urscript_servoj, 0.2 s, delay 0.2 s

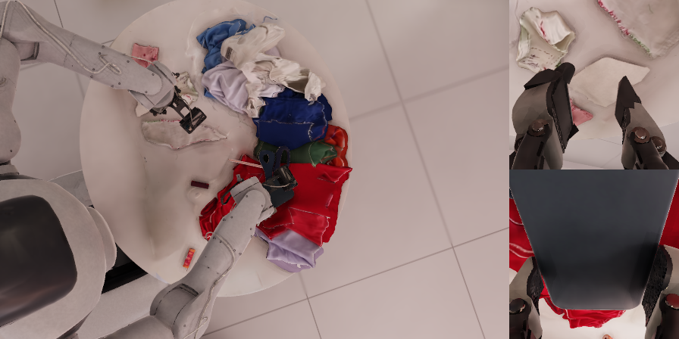R joints -39 -89 35 -48 -52 29 73, 463 -46 74, 9 -2 -100, 18 -98 3, 81. L joints 53 -32 -30 -102 42 -24 -70, 315 300 134, 0 0 -100, -90 -43 0, 29. Camera 440 -58 1575, 3 7 -100, 93 -36 0
servoj([-0.6808, -1.5585, 0.6070, -0.8301, -0.9133, 0.5049, 1.2678]) # right
rq_move(84) # right
servoj([0.9204, -0.5590, -0.5313, -1.7886, 0.7258, -0.4121, -1.2190]) # left
rq_move(194) # left

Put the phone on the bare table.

servoj([-0.6724, -1.4544, 0.5903, -1.0742, -0.9372, 0.5761, 1.4445]) # right
rq_move(175) # right
